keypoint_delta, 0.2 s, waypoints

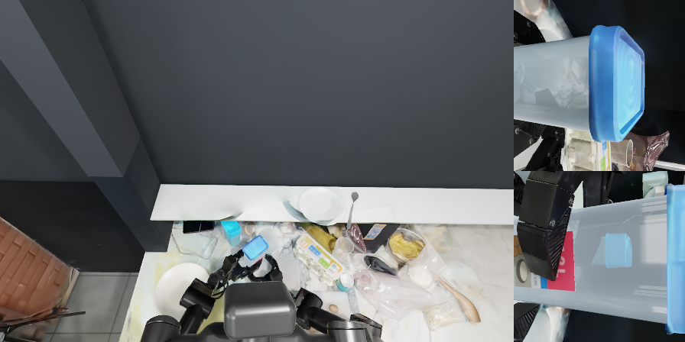R 19 1232 482, -56 24 79, 81 0 58, 96. L 26 1188 485, 73 31 61, 64 3 -77, 66. Camera 1303, 2 76 65, 100 -3 0

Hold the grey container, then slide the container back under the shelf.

R502502498495500496506500504 L500499500475495532527498469
